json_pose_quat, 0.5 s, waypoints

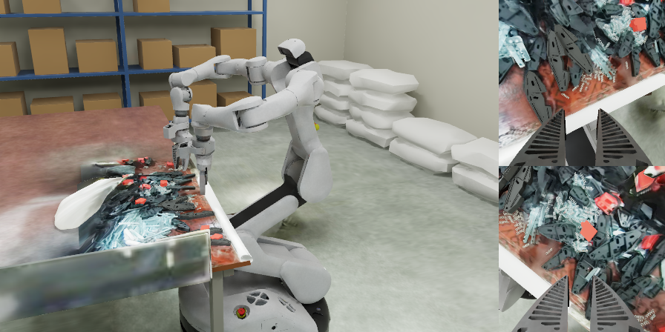R 244 -337 86, 7 7 -99, 57 -82 -2, 40. L 210 -41 96, -5 -27 -96, -38 -89 27, 56. Base. Camera 637 1672 828, -32 -88 -34, -94 34 0
{"right": {"position": [0.244, -0.337, 0.086], "rotation": [0.025, -0.954, -0.295, -0.045], "gripper": 0.040}, "left": {"position": [0.210, -0.041, 0.096], "rotation": [0.140, 0.971, -0.194, 0.001], "gripper": 0.056}, "base": [0.000, 0.000, 0.000]}

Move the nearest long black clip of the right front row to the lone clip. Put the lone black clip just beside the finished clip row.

{"right": {"position": [0.182, -0.395, 0.069], "rotation": [0.002, -0.980, -0.199, 0.015], "gripper": 0.041}, "left": {"position": [0.273, 0.024, 0.079], "rotation": [0.001, 0.997, -0.071, 0.000]}, "base": [-0.001, 0.000, 0.000]}
